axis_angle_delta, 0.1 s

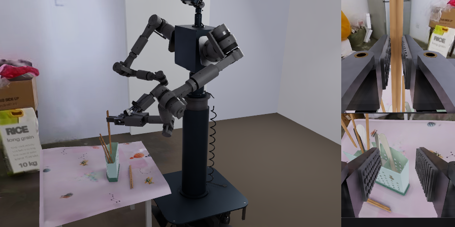R 387 -117 271, 81 20 -55, 18 -98 -10, 36. L 508 46 353, 75 -65 -11, -66 -75 1, 11. Base. Head 0 60. Camera 823 1647 967, -35 -87 -34, -93 37 0

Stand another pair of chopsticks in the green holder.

right position: 0.0 0.0 0.0; rotation: 0.56 0.48 -0.67 0.1; gripper: 3.8
left position: -0.3 0.1 -2.6; rotation: 0.85 0.42 -0.32 0.7; gripper: 0.0
base: 0.0 0.0 0.0
head: 0.0 -0.1
